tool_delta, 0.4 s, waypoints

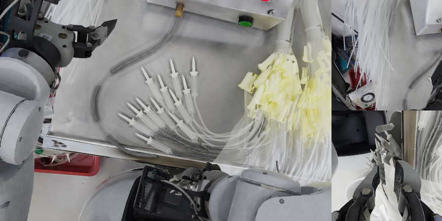R 52 694 -113, -28 96 -2, 24 9 97, 20. L -143 599 185, 24 62 75, 95 1 -31, 121. Camera 754, 0 100 4, 100 0 0

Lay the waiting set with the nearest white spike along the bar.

R579567511509514522496
